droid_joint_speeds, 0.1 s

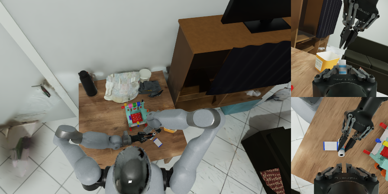R joints 69 71 -111 122 41 -25 -44, 361 -124 187, 14 -8 -99, 72 69 5, 11. L joints 1 -41 91 -112 -74 -25 0, 341 -106 137, 29 -94 -18, -89 -33 31, 20. Camera -81 -37 1403, 52 0 -86, 3 -100 2

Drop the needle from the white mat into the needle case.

[-0.12, -0.55, -0.21, 0.07, 0.03, 0.05, 0.38, 0.88, 0.00, 0.00, 0.00, 0.00, 0.00, 0.00, 0.00, 1.00]
